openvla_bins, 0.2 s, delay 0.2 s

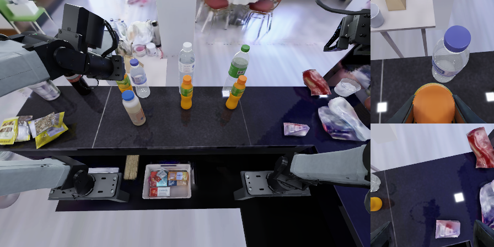R 401 -191 391, 9 -4 100, 98 16 -8, 70. L -224 -176 514, 3 -22 98, 100 6 -2, 31. Camera 554, 2 -51 -86

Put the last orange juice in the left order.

128 128 128 128 128 128 182 130 131 138 130 128 127 0
